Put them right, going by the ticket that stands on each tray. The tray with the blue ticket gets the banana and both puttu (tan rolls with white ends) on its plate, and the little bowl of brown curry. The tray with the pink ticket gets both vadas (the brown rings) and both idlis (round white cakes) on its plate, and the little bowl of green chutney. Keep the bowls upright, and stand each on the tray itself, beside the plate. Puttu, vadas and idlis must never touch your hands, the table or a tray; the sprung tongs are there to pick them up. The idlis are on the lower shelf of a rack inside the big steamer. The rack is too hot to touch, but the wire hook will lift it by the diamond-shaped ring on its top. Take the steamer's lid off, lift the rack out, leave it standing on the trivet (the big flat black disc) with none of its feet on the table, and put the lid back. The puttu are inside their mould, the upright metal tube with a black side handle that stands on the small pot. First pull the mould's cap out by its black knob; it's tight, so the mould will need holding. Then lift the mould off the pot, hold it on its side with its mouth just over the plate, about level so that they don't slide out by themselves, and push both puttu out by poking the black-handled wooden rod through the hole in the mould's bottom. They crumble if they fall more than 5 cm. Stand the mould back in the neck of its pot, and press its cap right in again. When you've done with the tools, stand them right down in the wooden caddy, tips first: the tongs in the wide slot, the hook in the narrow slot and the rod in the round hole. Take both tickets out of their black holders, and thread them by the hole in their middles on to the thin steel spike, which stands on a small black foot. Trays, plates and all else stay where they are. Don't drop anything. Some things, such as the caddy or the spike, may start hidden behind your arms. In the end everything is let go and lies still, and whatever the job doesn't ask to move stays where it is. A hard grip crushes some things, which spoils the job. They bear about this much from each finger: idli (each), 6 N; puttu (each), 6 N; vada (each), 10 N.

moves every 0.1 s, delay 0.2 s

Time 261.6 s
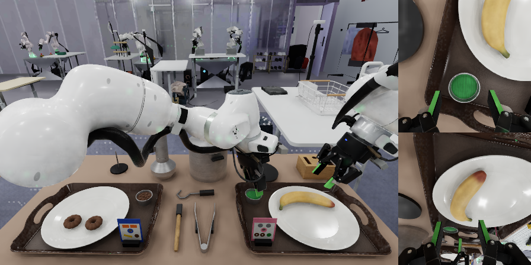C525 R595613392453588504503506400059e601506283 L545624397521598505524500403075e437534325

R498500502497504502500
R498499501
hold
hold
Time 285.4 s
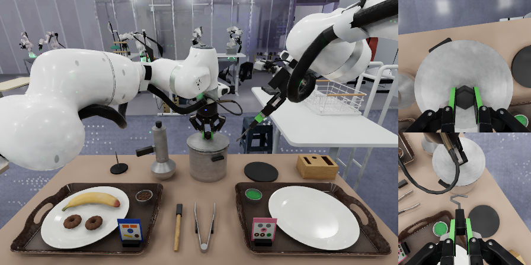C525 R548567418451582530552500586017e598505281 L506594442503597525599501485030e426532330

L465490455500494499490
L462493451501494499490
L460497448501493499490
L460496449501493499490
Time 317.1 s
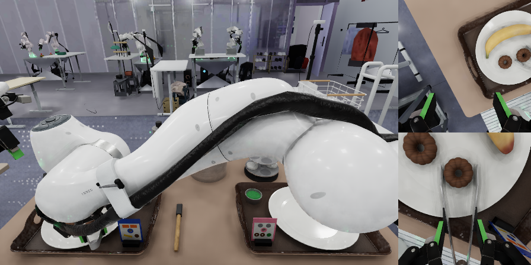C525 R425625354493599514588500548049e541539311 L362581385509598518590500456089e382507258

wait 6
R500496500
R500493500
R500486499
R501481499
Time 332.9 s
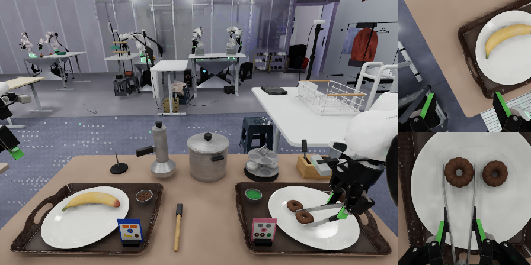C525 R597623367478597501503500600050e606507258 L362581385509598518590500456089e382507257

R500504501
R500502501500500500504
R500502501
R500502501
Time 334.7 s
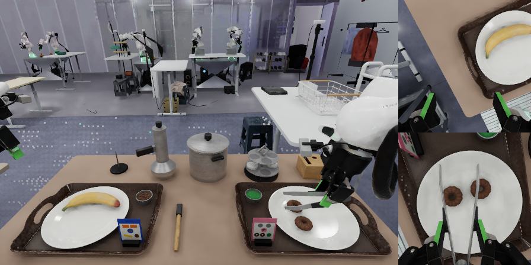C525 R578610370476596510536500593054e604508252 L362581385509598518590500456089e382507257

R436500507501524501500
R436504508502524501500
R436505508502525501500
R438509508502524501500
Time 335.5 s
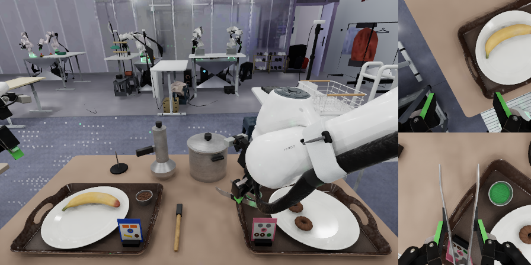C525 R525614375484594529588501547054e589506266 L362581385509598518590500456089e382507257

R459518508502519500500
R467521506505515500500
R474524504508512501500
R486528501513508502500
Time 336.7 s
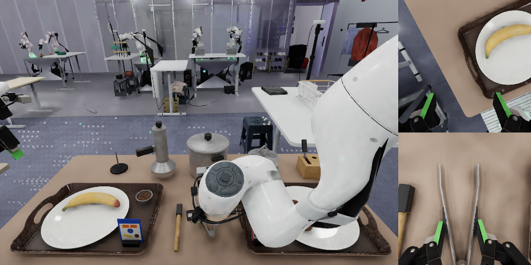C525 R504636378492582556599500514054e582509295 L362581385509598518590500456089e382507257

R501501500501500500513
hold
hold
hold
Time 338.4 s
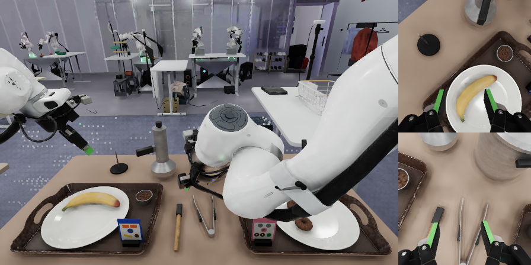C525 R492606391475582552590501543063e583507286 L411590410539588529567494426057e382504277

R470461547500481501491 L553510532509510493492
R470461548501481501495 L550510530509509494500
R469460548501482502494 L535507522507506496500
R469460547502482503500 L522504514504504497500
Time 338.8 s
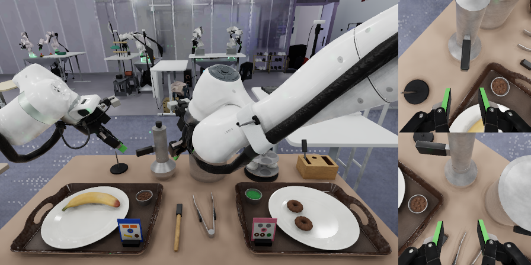C525 R480589411461581544575500566053e581511301 L434595422552579532555498416045e388504290

R472462544502483503500 L507500505502502498500
R474464541502484503500 L501499502
R481475528501488502500
R487483519501493501500
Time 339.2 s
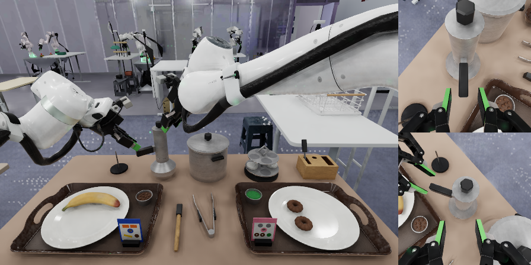C525 R469574429448578536557500582051e579520316 L439596426555576534552500415045e392505295

R494492507501497500500
R497495501
hold
hold
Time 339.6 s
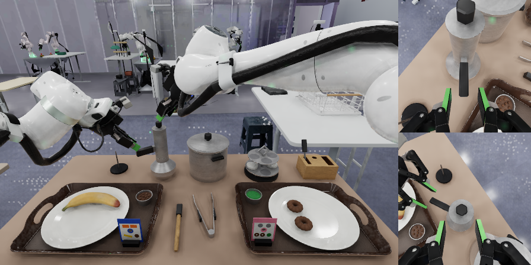C525 R466570434446577533552499586051e577525323 L440596426555576534552500415045e392505295

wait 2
L503503502
L505506503
R498503502 L510513507500501501500
R495507504 L513518510
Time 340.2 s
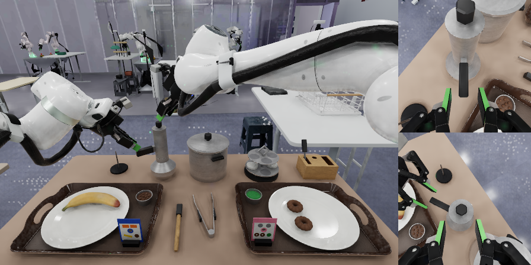C525 R466570434446577534552499585051e576525324 L441597426555576533552500414045e394505297

R491512507500500501500 L513517510
R489514509 L509512507
R490512509 L505506504
R494506506 L503503502
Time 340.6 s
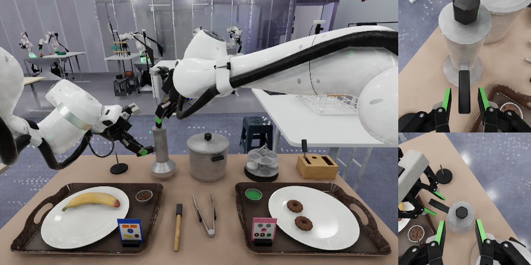C525 R463575436445577533552500586051e575527326 L445604429555577533551500414045e398506302

R495504505 L502502502
R496505504 L501501501
R494507504499500501500 L501500501
R494506504 L501501501
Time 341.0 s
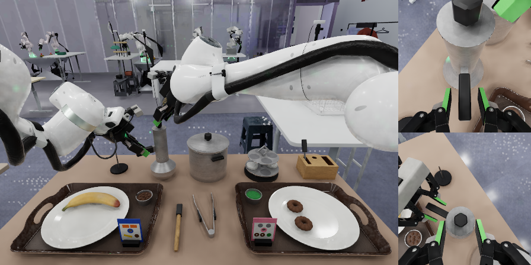C525 R461577438445577533552500586051e573530328 L446604430555577533551500414045e399507303

R495504504 L501501501
R497502503
R497502502
R498502503
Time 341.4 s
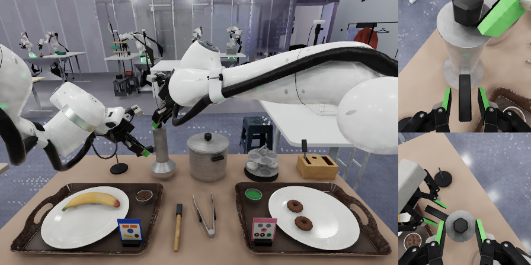C525 R459579439444576533552501586051e572532329 L446605430555577533551500414045e399507303

R497503502501500499460 L500501500499500500460
R498502502501500499460 L501501500499500500460
R499500501500500500460 L500501501499500500460
R500499502500500500463 L500500500500500500468
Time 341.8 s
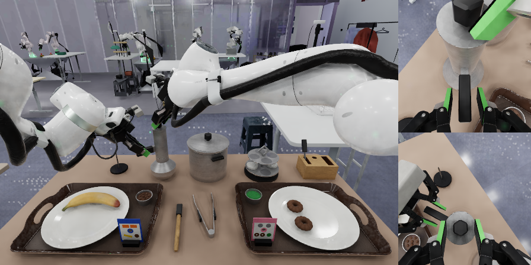C525 R459580439445576533552500586037e572533330 L446605430555577533551500414033e400507303

R500500501500500500474 L499500500500500500477
R499500500500500500477 L500500499500501500481
R499500501500500500477 L500500499500501500481
R500500501500500500477 L500500499500500500481
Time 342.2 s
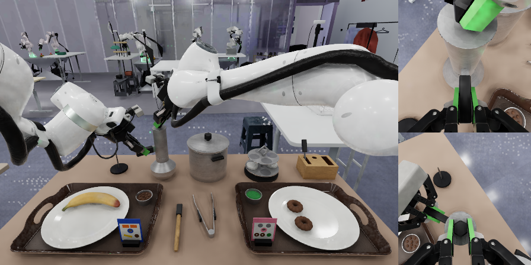C525 R459580439445576533552500586023e572533330 L447605430555577533551500414019e400507304

hold
hold
hold
hold
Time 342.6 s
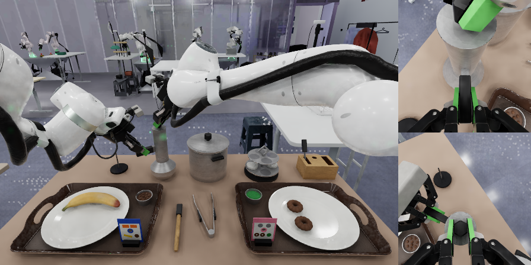C525 R459580439445576533552500586023e571533330 L446605430555577533551500414019e400507303

R500498501
R500496501
R500490500
R500484500
R504479497
R507475494 L499504500
R516478479500503501490 L499503500
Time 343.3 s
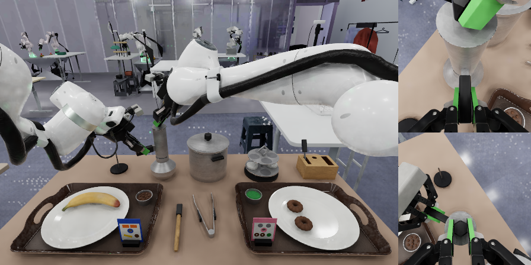C525 R459577439445577533552500586023e572531328 L447604430555577533551500414019e399507303

R521489464499505500490
R522508452500507500490
R522521448500509500490
R518544456500509501490
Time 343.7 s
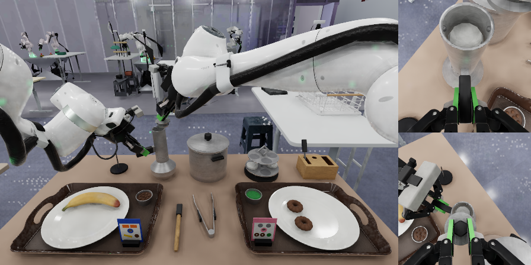C525 R466570428447577537557500582023e577522318 L446605430555577532551500414019e400507303

R516555464500508501490
R512564475500507501490
R510566480501506500490
R507564484501506500490
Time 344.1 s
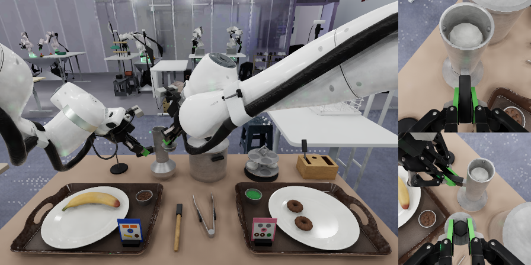C525 R473592412451577542566501575023e579514307 L446605430555577532551500414019e400507303

R505564486500505500490
R504556492501504500490
R502548494
R500532497
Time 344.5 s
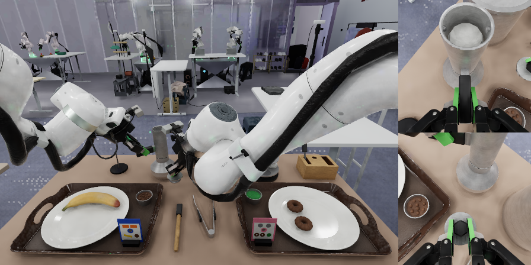C525 R476619407455577545571501570023e575517310 L446605430555577532551500414019e400507303

R500523499
R501510501
R500505500
R499501499499501500527
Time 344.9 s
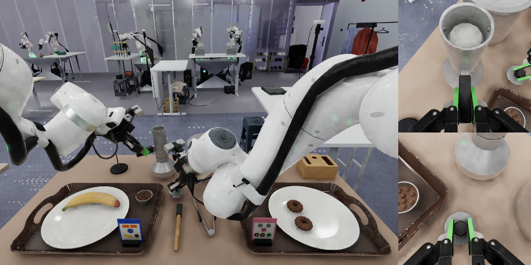C525 R476630406455576546572500570023e569520313 L447605430555577533551500414019e400507303

R500501499499501500527
R500501499500500500527
R500501499500500500518
R500502498500500500508
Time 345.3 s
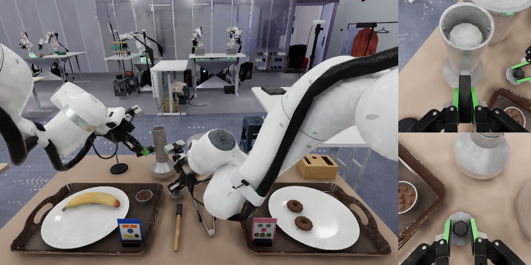C525 R476630406455576546572500569042e569521313 L447605430555577533551500414019e400507303

hold
hold
hold
hold
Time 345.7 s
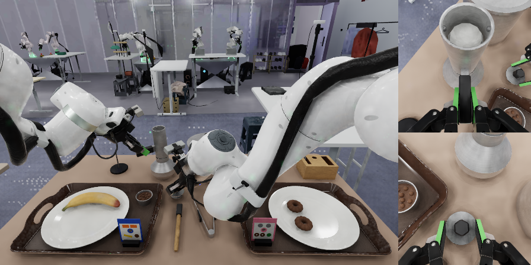C525 R476630406455576546572500569050e569520313 L447605430555577533551500414019e400507303

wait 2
R503495498
R505492495
R510481490
R513475486
R512462486
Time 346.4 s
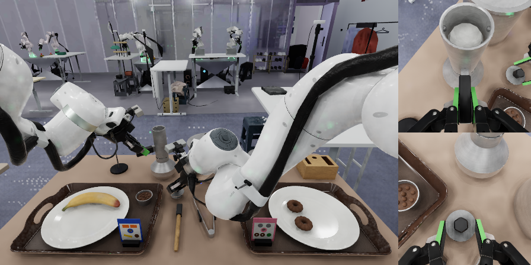C525 R477627404455576547572500569050e572518310 L446605430555577533551500414019e400507303

R509457487
R504456490499494496500
R501460492498489492500
R499472494497482489493
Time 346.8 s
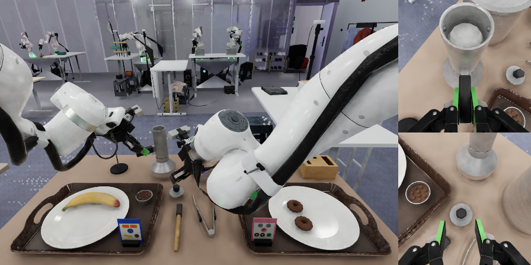C525 R481609399455577546570498571050e579511301 L446605430555577533551500414019e400507303

R497480495498476486493
R498491495497473486493
R498494496497472486500
R497499495496471488500
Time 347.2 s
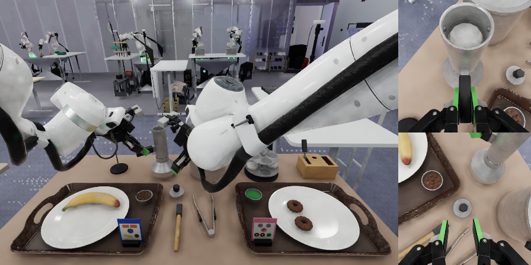C525 R481600396459586531543488590043e581510297 L446605430555577533551500414019e400507303

R497501496496471489500
R497505496495470491495
R497507496495469492500
R498510497495469494495
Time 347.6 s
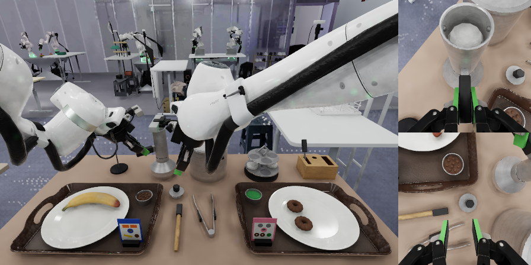C525 R481601394466594510498489599040e581513304 L446605430555577533551500414019e400507303

R498510497494469495500
R498511497493469497500
R498512498493469498500
R498514499492469499500
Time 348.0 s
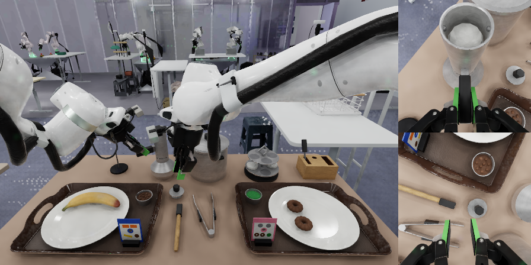C525 R481606392475596488453499588035e579519316 L446605430555577533551500414019e400507303

R498514497492469500500
R497514498491469502500
R499515498490470503500
R498517499489470505500
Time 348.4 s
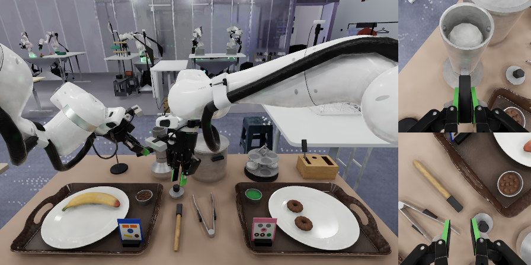C525 R481613391485594468419506558035e575531329 L446605430555577533551500414019e400507303

R498518500488470506500
R499517500489474507500
R499515499489476507500
R499509500492483505500
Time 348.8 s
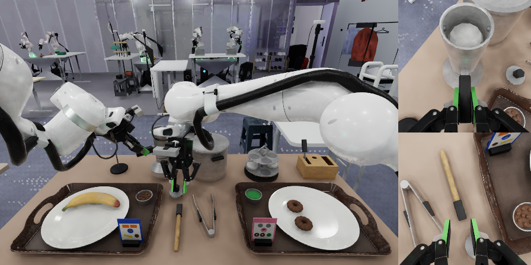C525 R481622390496586449402506518035e569546338 L446605430555577533551500414019e400507303

R499505501495489503500
R498500501498495502500
R500497500
R500498500
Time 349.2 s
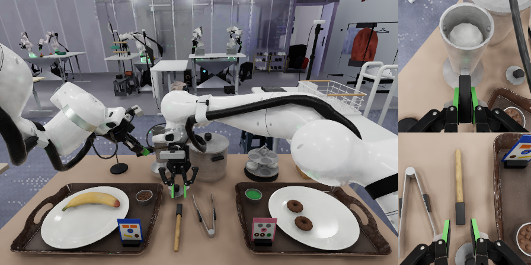C525 R481625390501582443400501500035e563557342 L446605430555577533551500414019e400507303

hold
hold
hold
hold
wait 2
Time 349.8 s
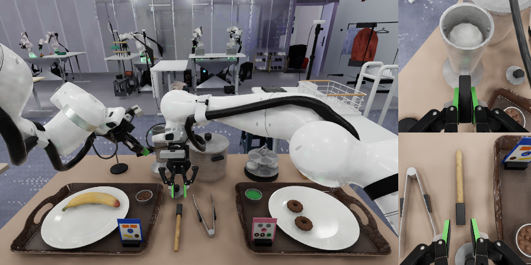C525 R481625390501582442400501500035e562558342 L446605430555577533551500414019e400507303

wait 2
R500504498
R500508495
R500514491500499501500
R500515489
R500514490
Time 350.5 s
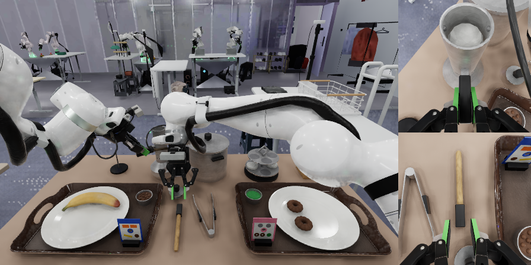C525 R480628388501581442400500499035e564557342 L446605430555577533551500414019e400507303

R500509494
R500506495
R501505495
R501507495
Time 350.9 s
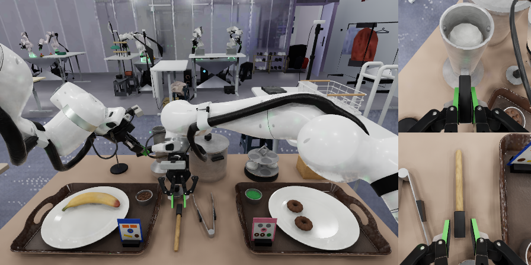C525 R480632385501581442400500498035e566555342 L446605430555577533551500414019e400507303

R500507495
R500506496
R500503497
R501503498
